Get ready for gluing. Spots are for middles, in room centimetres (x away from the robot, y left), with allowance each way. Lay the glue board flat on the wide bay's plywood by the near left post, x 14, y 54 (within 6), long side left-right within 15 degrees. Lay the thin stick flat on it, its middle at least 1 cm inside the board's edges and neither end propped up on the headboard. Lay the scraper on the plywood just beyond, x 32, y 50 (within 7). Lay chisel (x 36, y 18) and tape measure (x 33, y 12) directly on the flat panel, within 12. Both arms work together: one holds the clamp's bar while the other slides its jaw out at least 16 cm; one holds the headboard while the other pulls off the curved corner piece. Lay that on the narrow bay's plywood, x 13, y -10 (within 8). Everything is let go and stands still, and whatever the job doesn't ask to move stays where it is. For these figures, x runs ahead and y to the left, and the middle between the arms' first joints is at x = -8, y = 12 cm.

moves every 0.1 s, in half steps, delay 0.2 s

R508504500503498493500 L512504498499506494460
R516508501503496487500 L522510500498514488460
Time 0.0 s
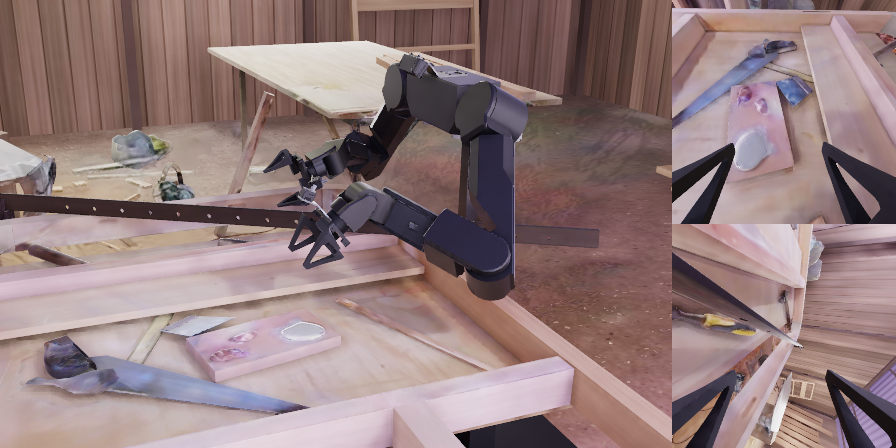C520 R458659742412534466469406486099e519655832 L481660628426562472465500594099e575647600

R527506503506494478500 L550514486494524481462
R538504505508492470500 L572522483492532473482
R544500507512492467500 L592526473487538468500
R549506510514490460500 L595528476488544464500
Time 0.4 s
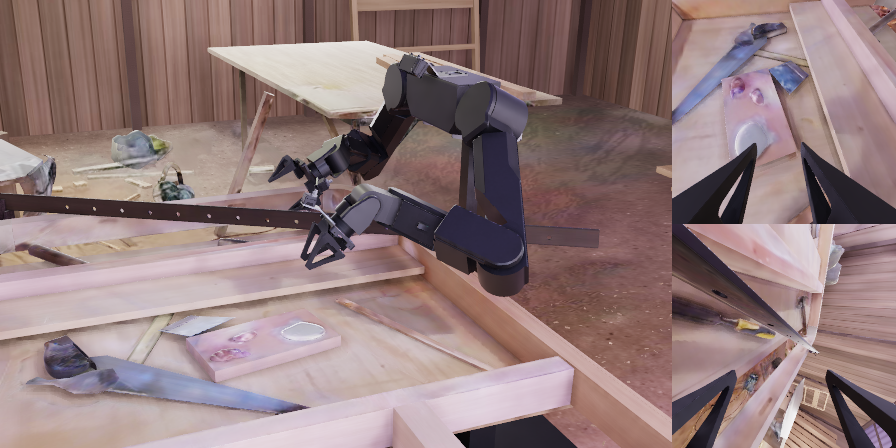C520 R464665742421551465453414481099e518654833 L487664628431570482479505598047e581641596

R551508508514488458500 L600528471486544462500
R549512512516490458500 L598528470488544462500
R555520511517488454500 L598534468488542460500
R552526514519488451500e443432510 L598540460485540458500
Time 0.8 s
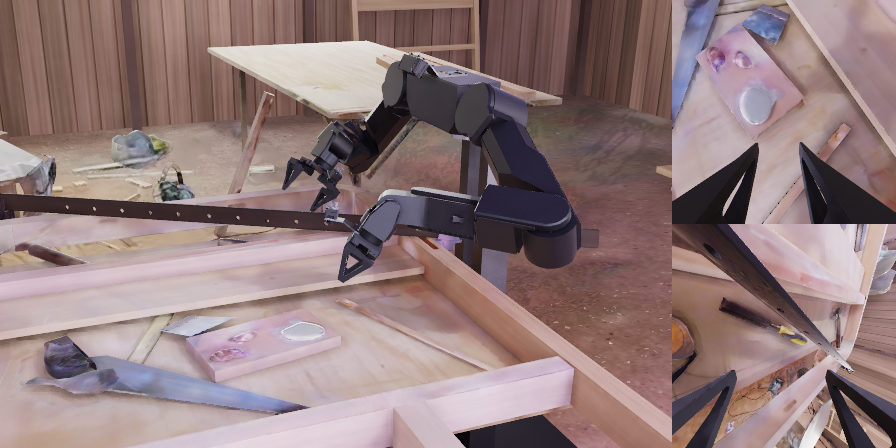C520 R479668743450579465427440467099e510647834 L509670625451587500522512597045e599619589

R548528515519490453500e440430508 L601548463489540455500
R549530521523490452500 L601546463489540455500
R549528512517492456500 L591540465490536459500
R538524508515494462500e463466491 L581536467488532464500
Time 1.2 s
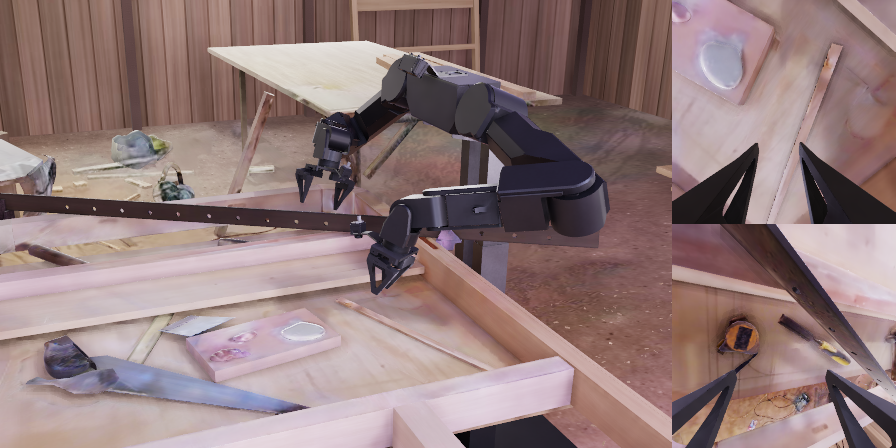C520 R491672744482594472416471455099e501638834 L526676620474597504552511585045e605606587

R530518506510494471500e464462493 L558526474491524475500
R513512514511496483500 L538518478494516483500
R506508509506500489500 L521508483496508491500
R499504504e494488501 L506504489
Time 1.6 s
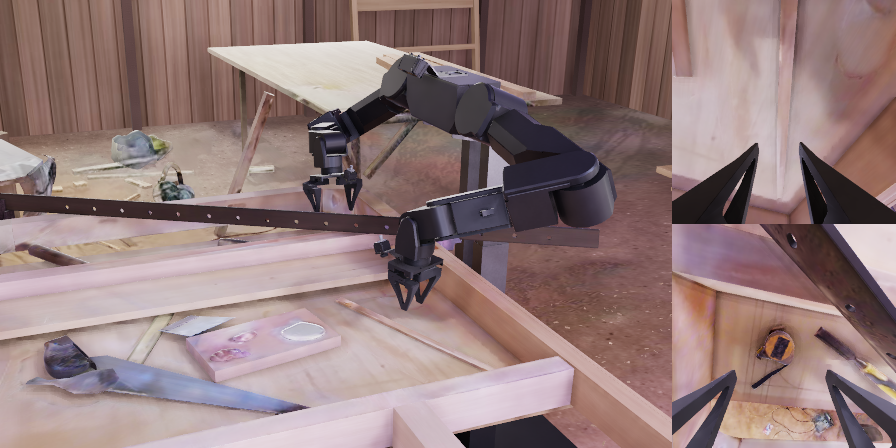C520 R499676745508598480414496449099e495634832 L540682617496600502571501570045e607602587

R494500501e494488501 L502500489
R495500505 L500502492
R495500505 L500502492
R497500505 L500502492
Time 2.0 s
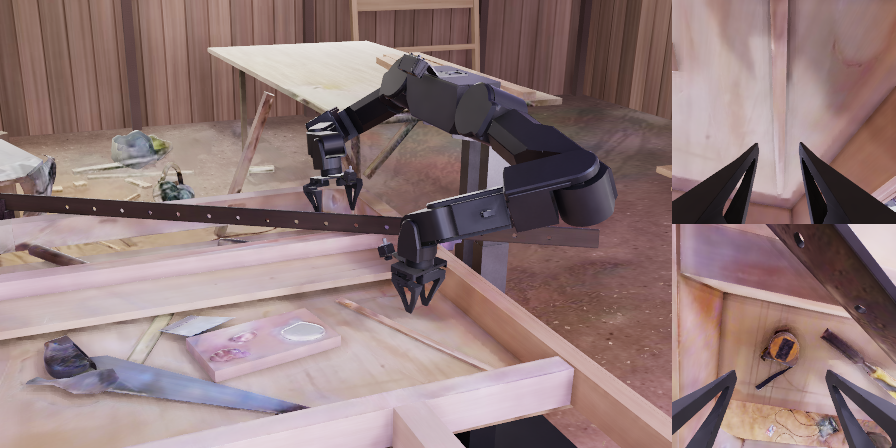C520 R500677746511598481415500448099e494632832 L542683616499600502573499569045e607602587

R497500505 L501500496
hold
hold
hold
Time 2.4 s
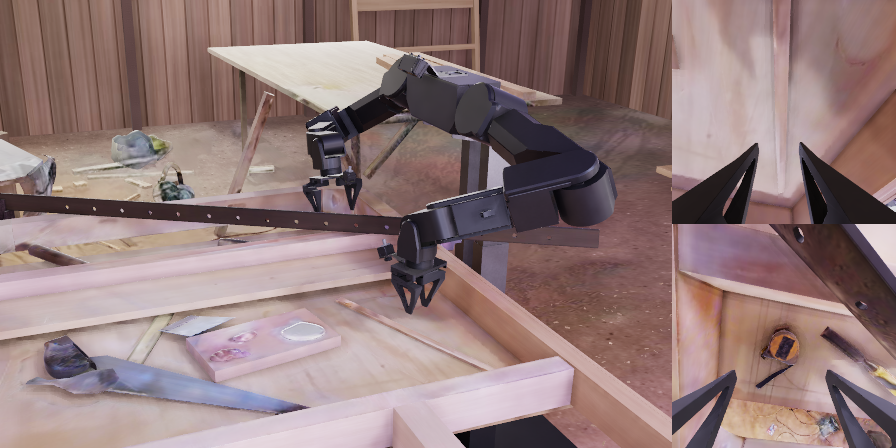C520 R500677746511598482414500449099e494632832 L542683615499600501573500569045e607602587

hold
R503516493 L498518502
R506532489 L497534507
R509558486 L499558515
R521578481e494522483 L501574524506498499500
